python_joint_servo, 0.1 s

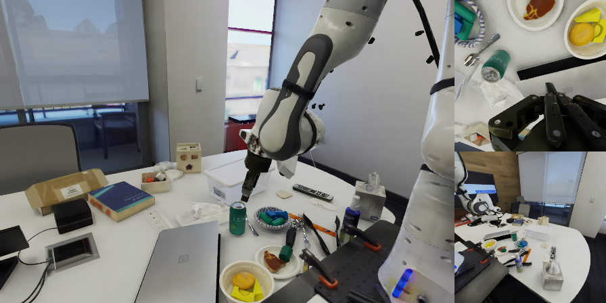R joints 5 8 9 -158 7 180 -29, 433 107 244, 22 8 -97, -56 83 -6, 0. Camera -86 589 653, 74 -58 -34, -60 -80 3
arm.servo_j([0.095, 0.135, 0.155, -2.763, 0.123, 3.148, -0.501])
arm.gripper.move(0.000)

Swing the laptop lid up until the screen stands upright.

arm.servo_j([0.014, 0.302, 0.258, -2.732, 0.105, 3.332, -0.604])
